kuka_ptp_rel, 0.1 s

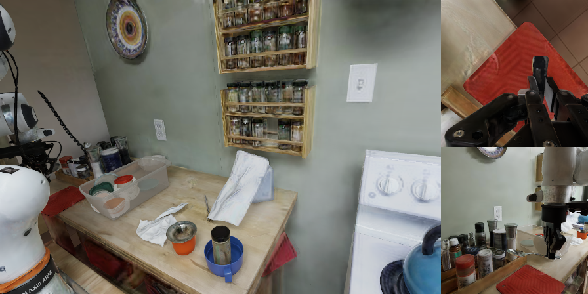R joints 21 4 42 -135 -6 138 18, 228 454 131, 1 0 -100, -75 66 -1, 14. Camera -64 -598 518, 78 52 -35, 53 -85 -8

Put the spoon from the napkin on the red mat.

PTP_REL {A1 1.43, A2 2.71, A3 -1.94, A4 0.09, A5 -3.20, A6 1.96, A7 2.22}
GRIP(0.0)
